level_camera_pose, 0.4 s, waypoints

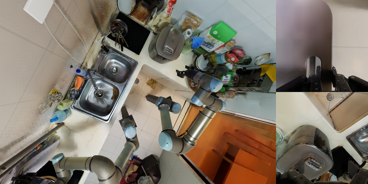R 513 811 129, -20 87 44, -92 -2 -38, 87. L -658 829 -612, -92 18 35, -17 -98 6, 22. Camera 1233, 19 98 -7, 98 -19 0
R628703282480587544408498462087 L335707097408518535483402506022

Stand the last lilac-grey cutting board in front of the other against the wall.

L327710101408519535482402507000
